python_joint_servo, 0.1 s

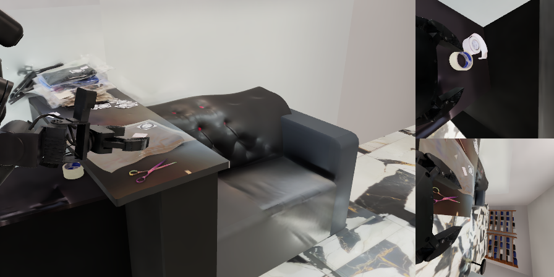R joints 26 -10 -51 -160 -33 58 37, 373 -319 494, 92 30 -26, 31 -95 1, 103. L joints 47 24 17 -88 26 -17 -20, 237 447 103, 85 -8 -52, -10 -99 -2, 103. Camera 52 -1306 944, 43 80 -41, 88 -48 0
right.servo_j([0.453, -0.177, -0.884, -2.795, -0.579, 1.007, 0.642])
right.gripper.move(0.103)
left.servo_j([0.813, 0.423, 0.298, -1.540, 0.446, -0.297, -0.351])
left.gripper.move(0.103)

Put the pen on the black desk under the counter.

left.servo_j([1.039, 0.393, 0.357, -1.757, 0.438, -0.342, -0.368])
